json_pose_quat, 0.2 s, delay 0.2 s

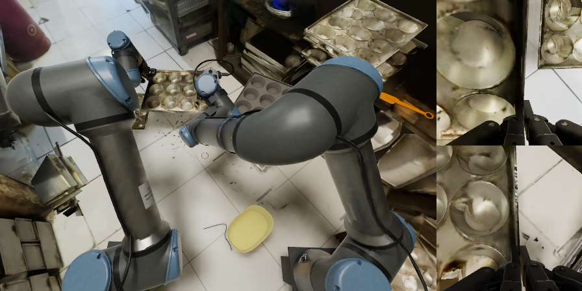R 706 60 233, 50 0 -87, -4 -100 -2, 4. L 837 390 236, 34 0 -94, 4 100 1, 3. Camera 76 1 1007, 44 2 -90, 3 -100 -1
{"right": {"position": [0.706, 0.060, 0.233], "rotation": [0.004, -0.966, 0.020, -0.260], "gripper": 0.004}, "left": {"position": [0.837, 0.390, 0.236], "rotation": [0.170, 0.018, 0.985, 0.001], "gripper": 0.003}}

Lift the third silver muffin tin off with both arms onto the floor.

{"right": {"position": [0.707, 0.063, 0.210], "rotation": [0.001, -0.967, 0.013, -0.255], "gripper": 0.000}, "left": {"position": [0.837, 0.397, 0.213], "rotation": [0.170, 0.014, 0.985, 0.002], "gripper": 0.000}}
